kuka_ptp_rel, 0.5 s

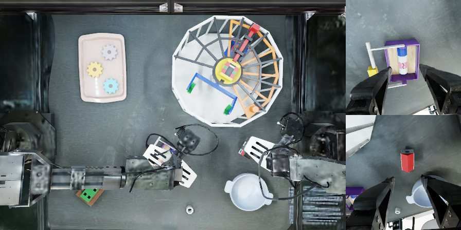R joints 3 -24 50 1 59 125, -24 -246 113, -2 8 -100, -52 -85 -6, 43. L joints -5 25 -5 0 66 -62, -51 4 81, 0 -5 -100, -56 -83 4, 48. Camera 113 0 897, -3 -1 -100, 0 -100 1

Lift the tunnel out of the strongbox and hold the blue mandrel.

R: GRIP(44.4)
L: PTP_REL {A1 0.00, A2 -0.02, A3 -0.12, A4 0.00, A5 0.09, A6 -0.02}
L: GRIP(47.8)
